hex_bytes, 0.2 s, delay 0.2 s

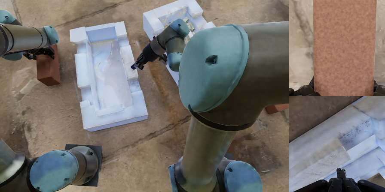R -67 750 402, -64 75 -14, -20 -34 -92, 0. L -582 829 500, 0 100 0, 97 0 24, 77. Camera 925, -2 95 31, 100 2 0

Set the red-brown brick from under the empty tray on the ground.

800800800800800800FEB80680282C800800800935
